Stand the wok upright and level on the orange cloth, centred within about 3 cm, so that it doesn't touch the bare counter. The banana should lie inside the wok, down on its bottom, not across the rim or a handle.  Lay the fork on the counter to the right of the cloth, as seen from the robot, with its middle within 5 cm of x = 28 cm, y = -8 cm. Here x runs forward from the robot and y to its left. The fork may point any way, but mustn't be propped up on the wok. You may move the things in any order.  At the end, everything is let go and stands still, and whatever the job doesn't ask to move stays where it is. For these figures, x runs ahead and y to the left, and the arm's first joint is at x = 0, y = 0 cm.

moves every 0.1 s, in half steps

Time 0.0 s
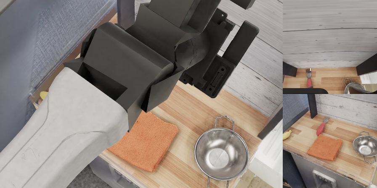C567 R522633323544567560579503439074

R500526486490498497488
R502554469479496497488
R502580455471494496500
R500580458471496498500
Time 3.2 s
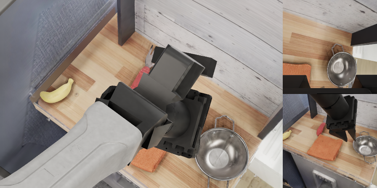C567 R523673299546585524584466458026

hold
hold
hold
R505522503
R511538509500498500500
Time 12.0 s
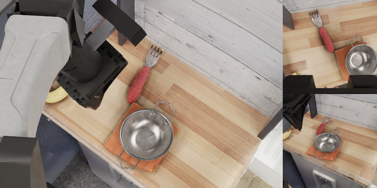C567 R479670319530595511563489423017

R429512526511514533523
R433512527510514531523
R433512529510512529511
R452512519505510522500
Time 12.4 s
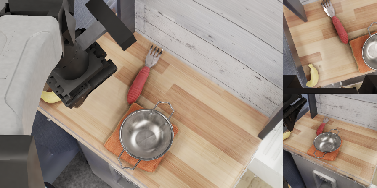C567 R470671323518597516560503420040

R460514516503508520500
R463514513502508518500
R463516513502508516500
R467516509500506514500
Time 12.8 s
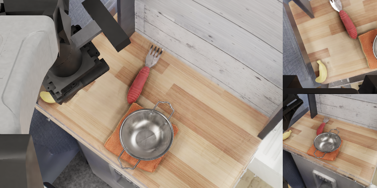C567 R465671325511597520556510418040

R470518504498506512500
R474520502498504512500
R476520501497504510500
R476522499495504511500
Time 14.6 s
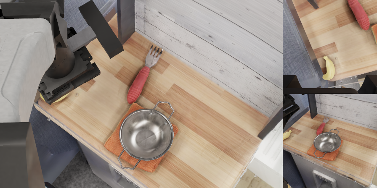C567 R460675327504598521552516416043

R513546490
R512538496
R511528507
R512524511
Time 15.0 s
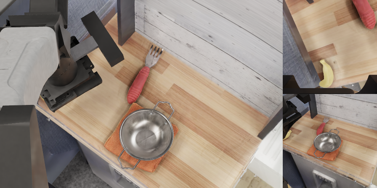C567 R460682327504598520552515416044

R511516505
R512514502
R513512504
R511514507
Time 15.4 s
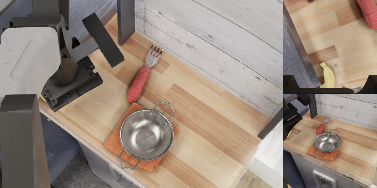C567 R460684328504598520552515416044

R513516504
R513516506
R512510502
R512506500
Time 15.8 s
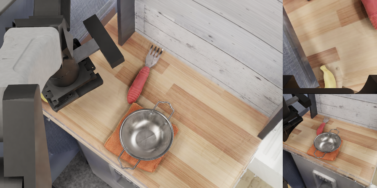C567 R460687329504598520552515416044

R512500500
R512500500
R512500502
R512500500
R510500501
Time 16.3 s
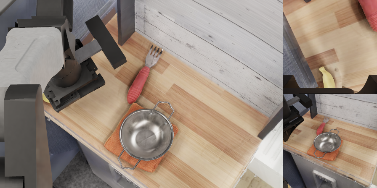C567 R461687329504598520552515416044

R506500501
hold
hold
hold
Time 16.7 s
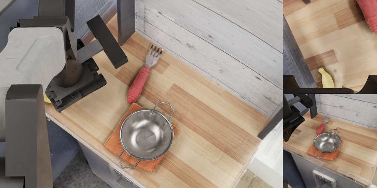C567 R461687329504598520552515416044

hold
R500498502500502500460
R500498502500502500460
R500498502500502500469
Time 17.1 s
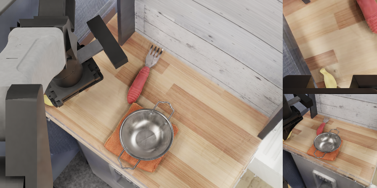C567 R461687329504598519552514416018

R500498502500502500482
R500498502500502500482
R500498502500502500482
R500458514508502501490
R502418528514502500490
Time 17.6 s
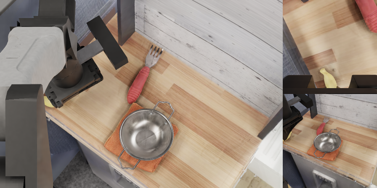C567 R461686327504598517552512415018

R515392520514496500490
R526376513516490500490
R545410490512484500490
R557450474508478499490
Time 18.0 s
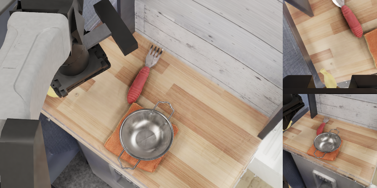C567 R467673327504598519552514416017

R565478461502472500490
R544484466502474500490
R545488462502474500490
R551490457502474502490
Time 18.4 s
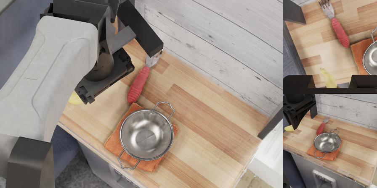C567 R477671323502598518559514420017

R566492449502474500490
R545492462504476499490
R543490460504474499490
R549490457504472499490
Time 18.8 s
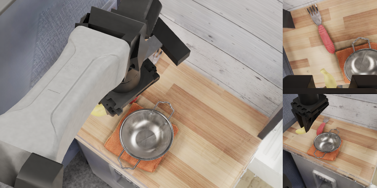C567 R487671317500598518564514424017

R564492451504472499490
R543492464504476499490
R542500464504474499490
R544506466504474499490
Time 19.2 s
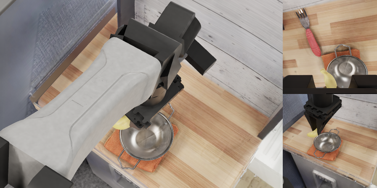C567 R497671311498598519569515429017

R549512463504474499490
R540514468502476500490
R521526479500480500490
R508534487500484502490
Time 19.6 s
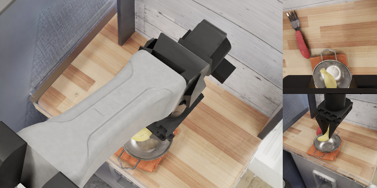C567 R504673307498598520574515434017

R501536490500488502490
R499530490498490502490
R497524492498492502490
R495524495500494502490
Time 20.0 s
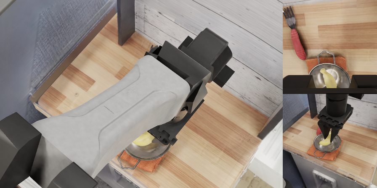C567 R505677307497598520576516437017

R493524495
R493524493
R493522493
R493518493
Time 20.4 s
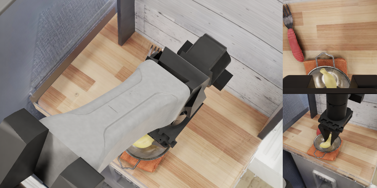C567 R505680306496598520576516437017

R493512495
R495508495
R495506497
R495506497
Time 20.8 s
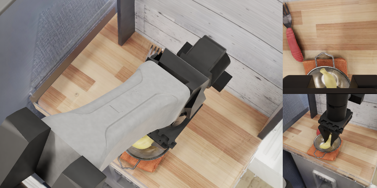C567 R505681306496598520576516437017

R495506497
R495504497
R495502497
hold
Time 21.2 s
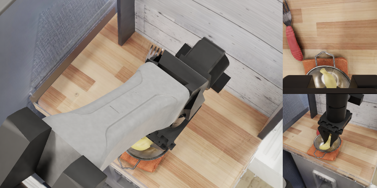C567 R504681306495598520577516438017

hold
hold
hold
R500498502500500500514
R500498502500500500514
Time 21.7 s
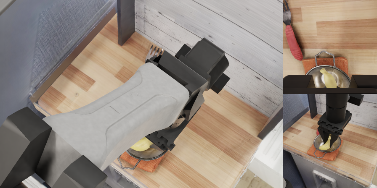C567 R504682305495598520577516438026

R502498502500500498513
hold
hold
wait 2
R511466509505500495500
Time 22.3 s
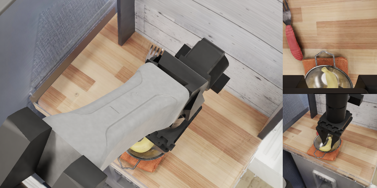C567 R504681305495598519577516438030

R521432517511500490500
R521414517514498486500
R521406517520496481500
R504430528523492477500
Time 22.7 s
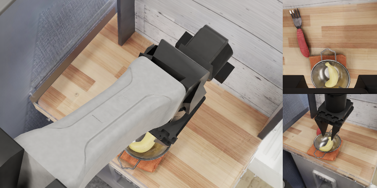C567 R505672306499597524578516439030

R492456544527488474500
R482486561528484472500
R463512557523484475500
R461524552517488477522
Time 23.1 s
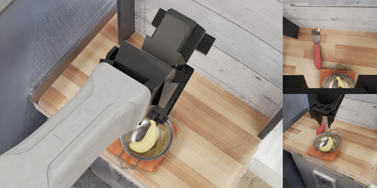C567 R503670318510590542586513451036

R468520545515494480522
R477510539513498480511
R487504520508502487500
R488502516507502489500
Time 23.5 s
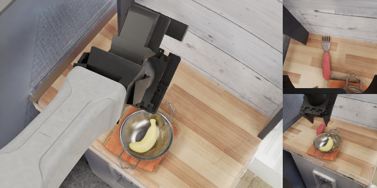C567 R500673325516586549590508456053

R492500517509500489500
R489500520511498488500
R488500516509498491500
R487500510507500493500
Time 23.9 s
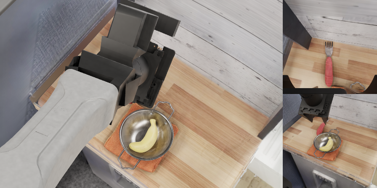C567 R499674329520582554591505459053

R489498512507500493500
R489498512507500493500
R489498512507500493500
R491500505503500495500
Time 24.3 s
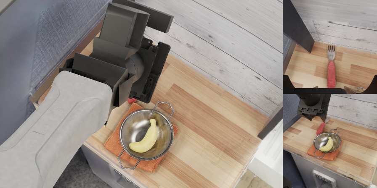C567 R499674332522579557592504460053

R492500501
R494498499
R494498499
R494498499
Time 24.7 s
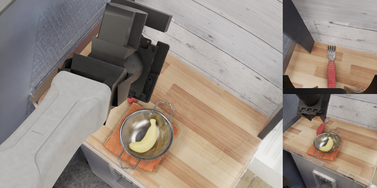C567 R499674332522579557592503460053

R494498499
R494500499
R496498499
R498498498
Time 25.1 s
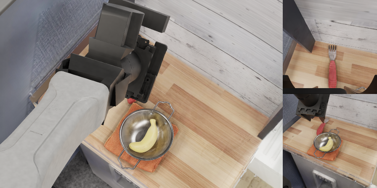C567 R498674332522579557592503460053

hold
hold
hold
hold
R506526503500500500493
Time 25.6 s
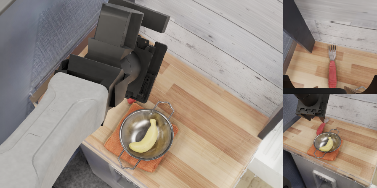C567 R498674332523578558591503460050

R511546507500500500493
R510552501
R510558499490500503500
R511552505492500503500
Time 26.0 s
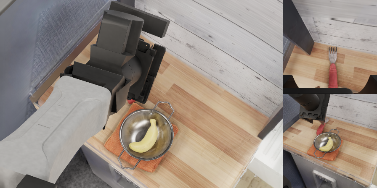C567 R499679334524577560591503460046

R512544511494500503500
R510536503492500503500
R510534501492500503500
R511530505
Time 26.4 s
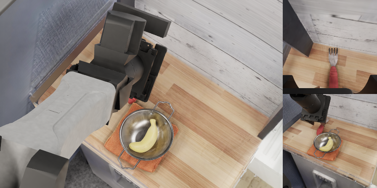C567 R499683336523577559591503460046

R511530507
R511530507
R513526508
R513524508
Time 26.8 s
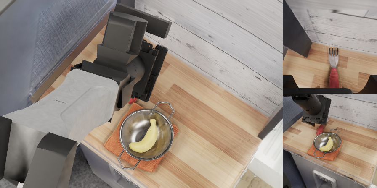C567 R500686337523578558591503460046

R513518506
R513512504
R511508505
R511508505
R513508504
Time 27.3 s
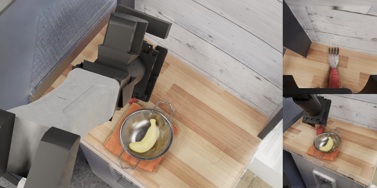C567 R500687337523578558591503459046

R513508504
R511504505
R507498509
R504492512
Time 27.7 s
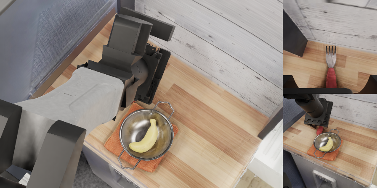C567 R501688337523579556591503459046

R503492510
R501496506
hold
hold
hold
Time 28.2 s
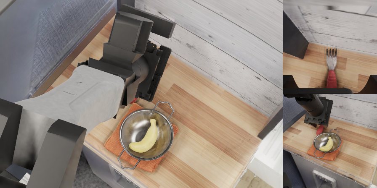C567 R501688338523579557591503459046

R500500500500500500460
R500500500500500500460
R500500500500500500469
R500500500500500500481
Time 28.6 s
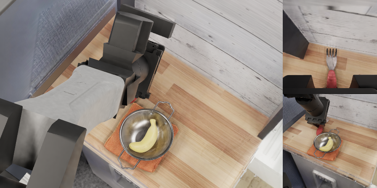C567 R501688338523579557591503459019

R500500500500500500481
R500500500500500500481
R506454511508500497490
R511408525513500494490
R511394519513500494490
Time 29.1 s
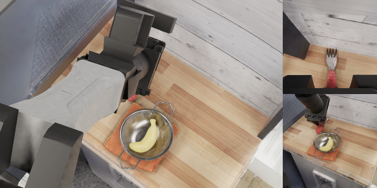C567 R501683338522579557591503460019

R508394513513500494490
R516414482508500497490
R524424456504500497490
R524440452502500498490
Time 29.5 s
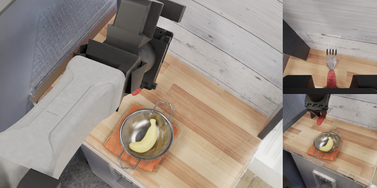C567 R504672334524579556591503458019

R525460448
R526476442
R530490423502496500490
R513506432496494503490
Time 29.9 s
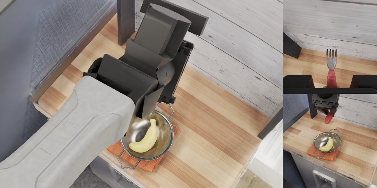C567 R512666326526577558590503456019

R508516428494492503490
R512516424496492503490
R520512410496494503490
R509508436498492502490
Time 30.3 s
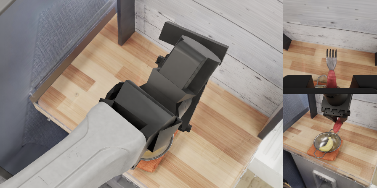C567 R518667315526578557589503455019

R508510440500490502490
R509516432498490502490
R515518415498492502490
R504514441498490500490
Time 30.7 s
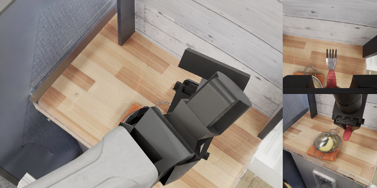C567 R523667304526578556589503454019

R498534454500488500490
R496556456500488502490
R497570450499492504490
R493558463499492504490
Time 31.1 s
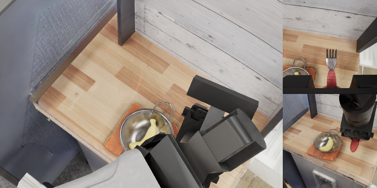C567 R527673298526577558590503456019

R485558478499492504490
R482556486499494504490
R478558487497496508490
R478554485497498508490
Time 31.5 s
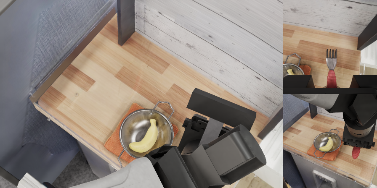C567 R528679296525577559591502458019

R480544485497498506490
R478540487497498506490
R476538489497498506490
R476538489497498508490
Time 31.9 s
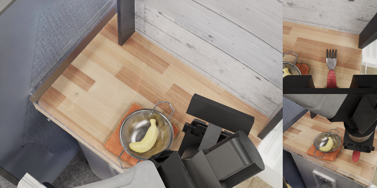C567 R528682296525577559591502459019

R476540489497498508490
R476538489497500508490
R474534489497500506490
R474526489497500506490
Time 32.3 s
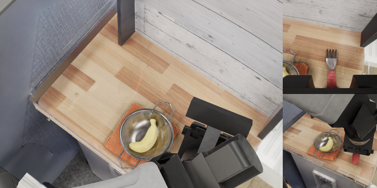C567 R528685296525577559591502459019

R476522489497500506490
R477520491499500506490
R477520491499500506490
R477520491497500508490
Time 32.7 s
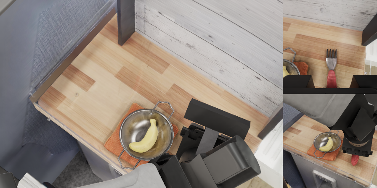C567 R527686295524577559591503459019

R481514493499500506490
R489508495
R492506497
hold
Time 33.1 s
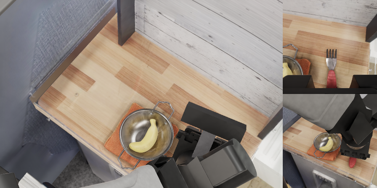C567 R525687295522578558591504459019

hold
hold
R500500498500500500520
R500500498500500500520
R500500500500500500519
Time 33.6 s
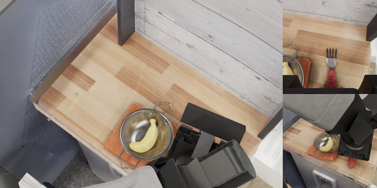C567 R525688295522578558591505459039

hold
R502496502
R502496500
R512464500503500492500
R522430499506500485500
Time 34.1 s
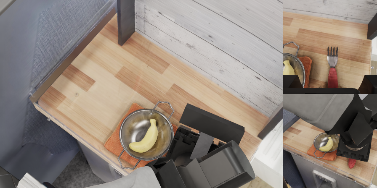C567 R523687293521579558591506459038

R524414495506500483500
R525410494506498483500
R516404496503498492500
R506398499500498498500
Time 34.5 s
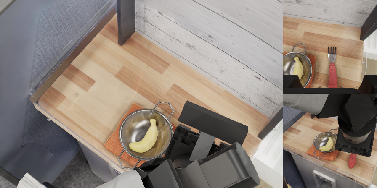C567 R522676290521580557591506458038

R513380506501498494535
R519368509505498491535
R521404509505498489522
R523442509504498487500
